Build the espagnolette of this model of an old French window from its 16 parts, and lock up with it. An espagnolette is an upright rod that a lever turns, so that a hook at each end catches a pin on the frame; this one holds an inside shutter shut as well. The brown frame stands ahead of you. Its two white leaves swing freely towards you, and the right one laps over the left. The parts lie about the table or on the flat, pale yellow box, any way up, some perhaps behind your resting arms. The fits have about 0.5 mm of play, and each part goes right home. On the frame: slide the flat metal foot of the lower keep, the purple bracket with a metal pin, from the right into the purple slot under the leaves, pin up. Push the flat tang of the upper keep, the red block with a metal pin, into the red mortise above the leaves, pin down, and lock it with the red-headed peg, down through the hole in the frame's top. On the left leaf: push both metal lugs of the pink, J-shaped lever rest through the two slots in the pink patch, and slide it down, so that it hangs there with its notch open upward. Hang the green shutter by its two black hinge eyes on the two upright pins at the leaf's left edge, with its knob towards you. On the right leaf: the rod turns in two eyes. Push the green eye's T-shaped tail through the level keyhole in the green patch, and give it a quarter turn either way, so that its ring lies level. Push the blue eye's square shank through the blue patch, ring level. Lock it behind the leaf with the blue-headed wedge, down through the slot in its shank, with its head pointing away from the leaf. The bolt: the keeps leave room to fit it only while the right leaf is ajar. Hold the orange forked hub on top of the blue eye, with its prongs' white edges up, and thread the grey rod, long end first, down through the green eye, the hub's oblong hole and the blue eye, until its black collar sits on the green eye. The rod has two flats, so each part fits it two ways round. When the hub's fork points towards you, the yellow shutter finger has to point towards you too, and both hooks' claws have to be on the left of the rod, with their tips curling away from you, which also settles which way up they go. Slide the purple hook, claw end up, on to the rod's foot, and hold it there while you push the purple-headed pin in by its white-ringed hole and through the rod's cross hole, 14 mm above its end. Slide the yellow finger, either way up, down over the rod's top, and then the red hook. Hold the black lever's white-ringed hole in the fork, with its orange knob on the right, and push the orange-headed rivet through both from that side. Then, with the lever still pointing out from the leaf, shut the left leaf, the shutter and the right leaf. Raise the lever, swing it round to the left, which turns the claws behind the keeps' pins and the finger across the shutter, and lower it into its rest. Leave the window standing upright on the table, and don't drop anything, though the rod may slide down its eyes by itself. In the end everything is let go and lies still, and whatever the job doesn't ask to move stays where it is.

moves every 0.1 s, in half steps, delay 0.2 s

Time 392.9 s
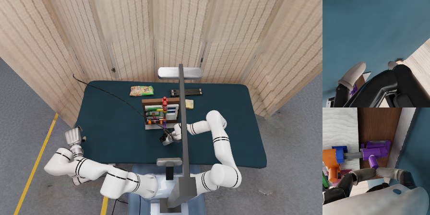C560 R509798385457526587511597477000e572700351 L378772365534576556458459581036e396696305

R498498507
R498498507
R500498506
R498498504
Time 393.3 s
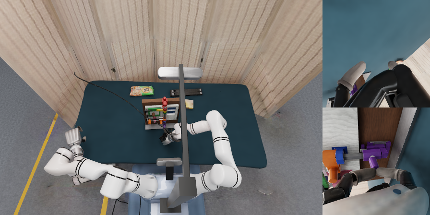C560 R509798385457526587511597477000e572700351 L378772365534576556458459581036e396696305

R500498506
R500498506
R500498506
R498498507
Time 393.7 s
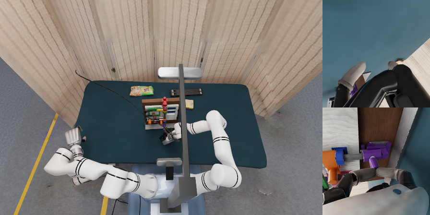C560 R509798386457526587511597477000e572700351 L378772365534576556458459581036e396696305

R498498507
R498498507
R498498507
R500500500
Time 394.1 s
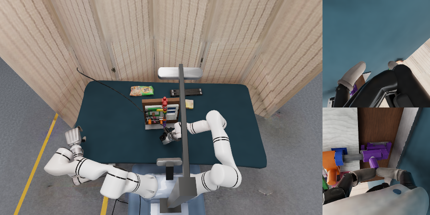C560 R509798386457526587511597477000e572700351 L378772365534576556458459581036e396696305

hold
hold
hold
hold
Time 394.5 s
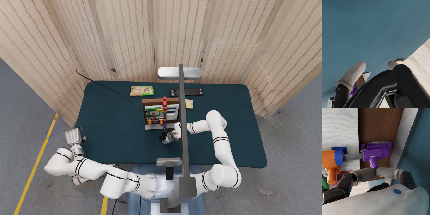C560 R508798386457525587511597477000e572700351 L378772365534576556458459581036e396696305

R504500483
R503496465
R502492460499498499530
R503488470500498500530
R501488477500500500518
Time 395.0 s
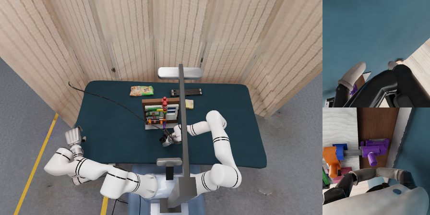C560 R509798381458526587511597476004e572700351 L378772365534576556458459581036e396696305

R499490482500500500506
R499492490
R498492491501500501514
R500492492500500500513
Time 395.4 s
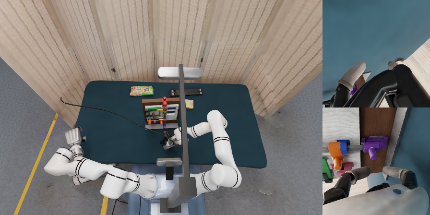C560 R510796376458527587512596476023e573699351 L378772365534576556458459581036e396696305

R501492489500498500508
R502492490
R501492489
R502494496
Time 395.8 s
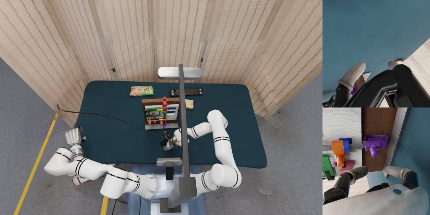C560 R510795374458527587512596476032e573699351 L378772365534576556458459581036e396696305

hold
hold
hold
hold
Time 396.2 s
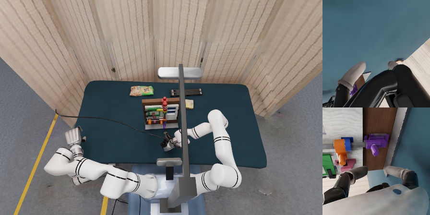C560 R511794373457526587512596476033e573698351 L378772365534576556458459581036e396696305

hold
hold
hold
hold
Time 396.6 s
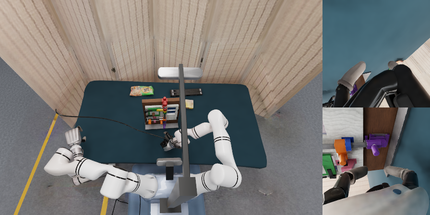C560 R510794373457526587512597476033e573698351 L378772365534576556458459581036e396696305

hold
hold
hold
hold
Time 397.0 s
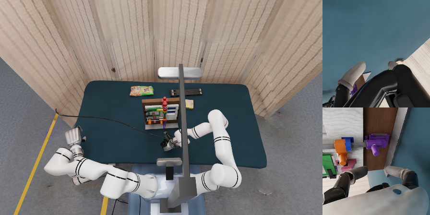C560 R510794373457526587512596476033e573698351 L378772365534576556458459581036e396696305

hold
hold
hold
hold
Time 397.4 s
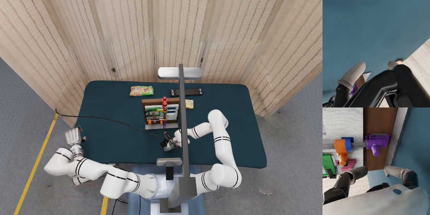C560 R510794373457526587512596476033e573698351 L378772365534576556458459581036e396696305

done
